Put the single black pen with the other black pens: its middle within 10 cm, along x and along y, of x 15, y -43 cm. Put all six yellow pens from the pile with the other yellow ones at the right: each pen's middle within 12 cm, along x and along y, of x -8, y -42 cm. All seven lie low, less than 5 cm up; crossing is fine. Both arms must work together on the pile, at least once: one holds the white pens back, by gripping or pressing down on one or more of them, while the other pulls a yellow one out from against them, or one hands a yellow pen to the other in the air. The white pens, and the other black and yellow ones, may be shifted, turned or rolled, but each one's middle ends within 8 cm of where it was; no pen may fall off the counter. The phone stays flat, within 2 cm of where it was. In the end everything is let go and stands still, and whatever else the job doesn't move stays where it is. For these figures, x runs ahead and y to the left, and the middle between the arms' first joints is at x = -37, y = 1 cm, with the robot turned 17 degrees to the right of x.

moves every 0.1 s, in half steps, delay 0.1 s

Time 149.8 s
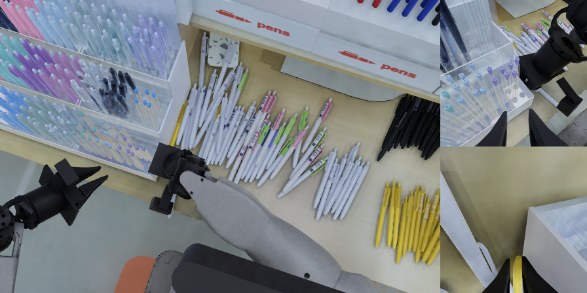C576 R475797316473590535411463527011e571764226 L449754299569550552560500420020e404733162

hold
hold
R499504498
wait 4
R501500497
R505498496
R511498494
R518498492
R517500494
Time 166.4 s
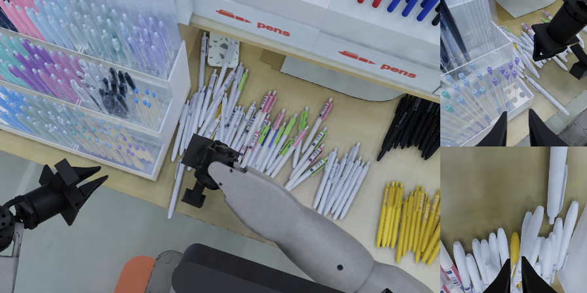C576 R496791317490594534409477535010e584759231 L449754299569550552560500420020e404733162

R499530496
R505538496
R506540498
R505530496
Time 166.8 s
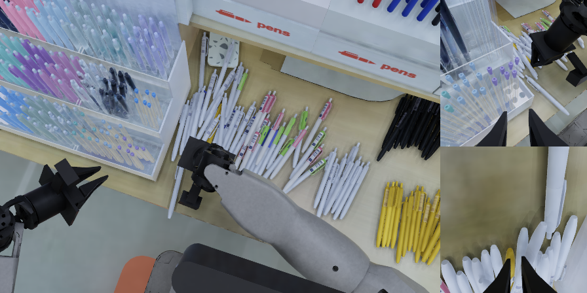C576 R494795318488593535409476533010e583760230 L449754299569550552560500420020e404733162

R505518496
R506516494
R506516494
R506516494
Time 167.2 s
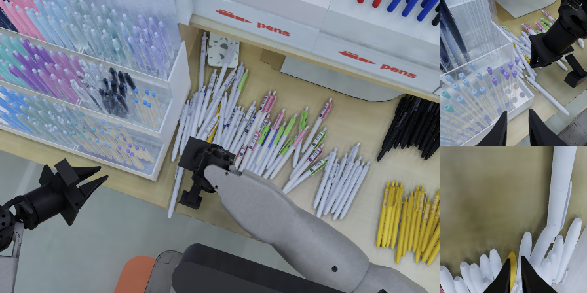C576 R494796318487593535409475533010e583760230 L449754299569550552560500420020e404733162

R506516494
R504516494
R504516494
R504514494
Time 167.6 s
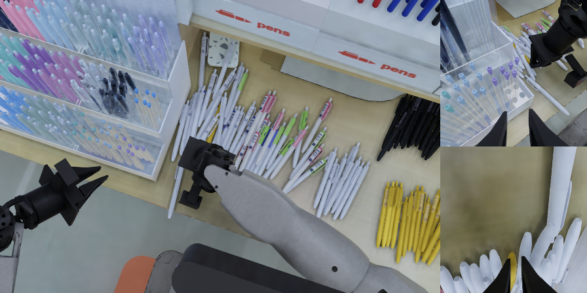C576 R494796318487593535409475533010e583760230 L449754299569550552560500420020e404733162

R504514494
R504514494
R506514494
R506514494
R507504496
R509494497
R509494497
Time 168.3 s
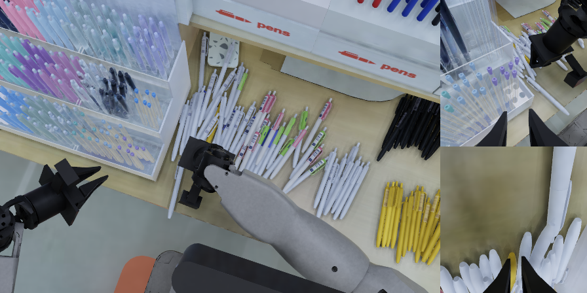C576 R494796318488593535409476533010e583760230 L449754299569550552560500420020e404733162

R506496498
R501500502
R501506502
R501510502
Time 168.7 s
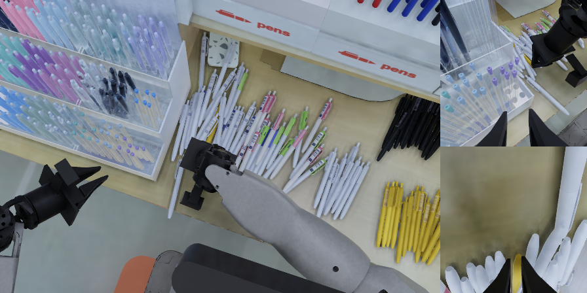C576 R495797317489593534409477534010e584760229 L449754299569550552560500420020e404733162

R500514500
R500508500
R500506500
R501506502
R500506500
R500506500
R500506500
R501506502
R500506500
R501506502
R501506502
R500506500
R500506500
R500506500
R500506500500500500495
R500506500500500500495
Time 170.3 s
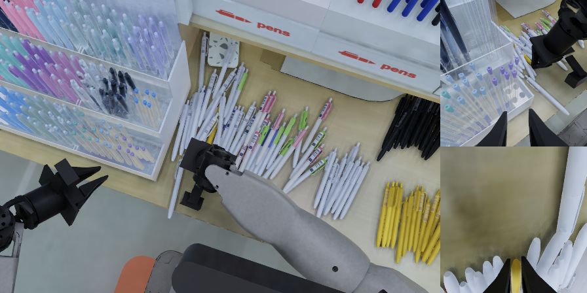C576 R495797317489593534409477534008e584760229 L449754299569550552560500420020e404733162

R500506500500500500495
R502506499500500500495
R502506499498500501495
R496498482500500500505
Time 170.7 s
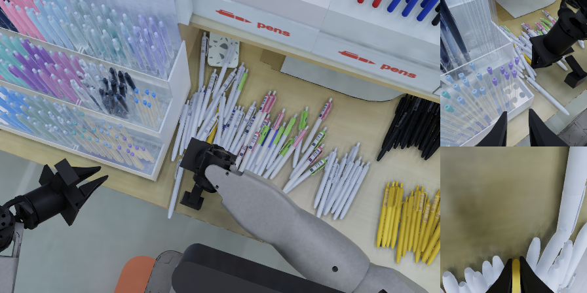C576 R495798318488593534409476534007e584760229 L449754299569550552560500420020e404733162

R491490465
R490476451
R489464449
R497444461
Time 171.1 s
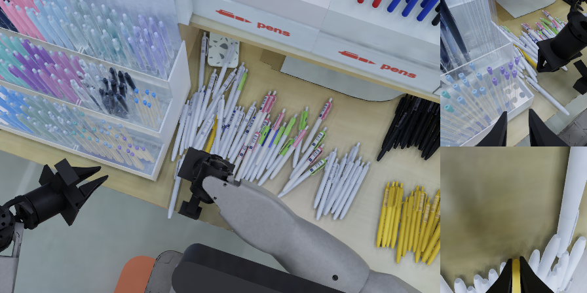C576 R494796309489594533408478534007e584761226 L449754299569550552560500420020e404733162

R504430467
R505448484
R502474499e509494509
R501490504e506494511
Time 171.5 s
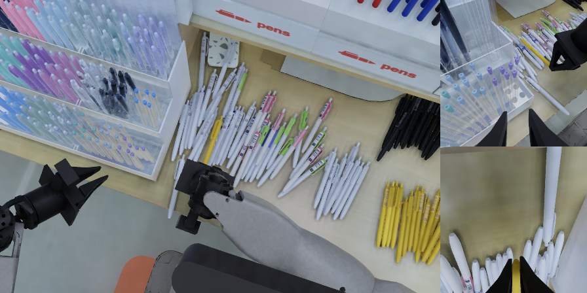C576 R494788304488594533409477534007e586761224 L449754299569550552560500420020e404733162

R504492505
R502490506
R502490506
R499492504
R501494502
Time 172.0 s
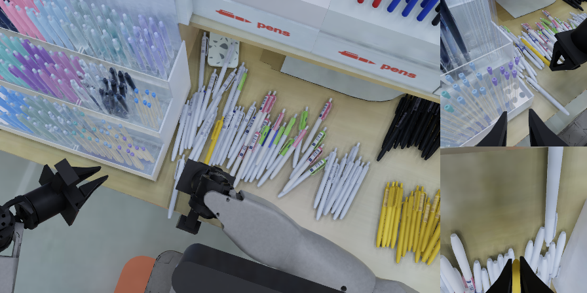C576 R494788304489594533409477534007e586761225 L449754299569550552560500420020e404733162

hold
hold
hold
hold
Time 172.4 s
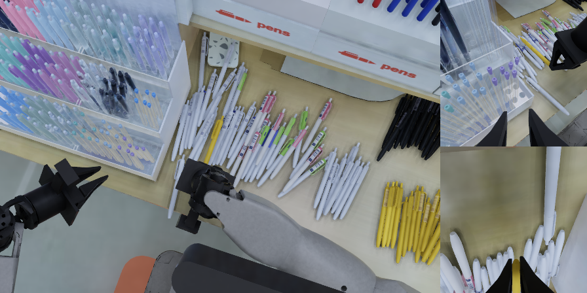C576 R494788304489594533409477534007e589760223 L449754299569550552560500420020e404733162

hold
R546498479501500502500
R593496456501498504500
R633498443
R647506434498498501500e640452407
R647504428499496504500e645438397
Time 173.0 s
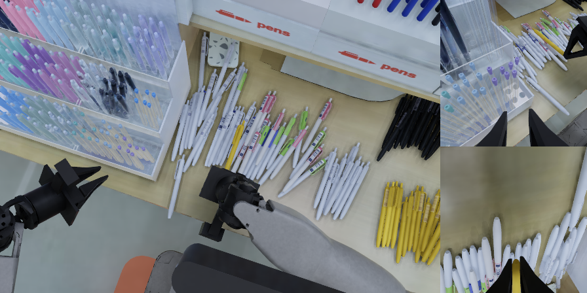C576 R510786298487593535409475533008e602756216 L449754299569550552560500420020e404733162

R642500432e637430398
R623498444e614436412
R630500440499496496500e612428412
R602502451498496494500e585440432
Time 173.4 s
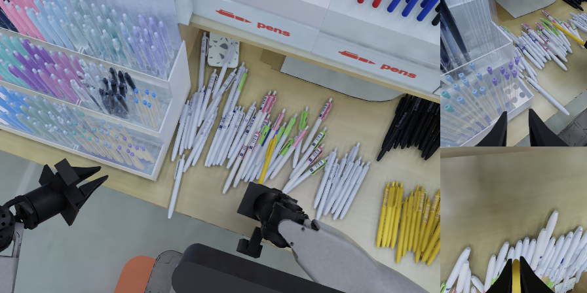C576 R527785291484592535409472532008e619748204 L449754299569550552560500420020e404733162

R604502453496494493500e582434435
R577504466496496493500
R582506467497496491500
R555504475498496494500
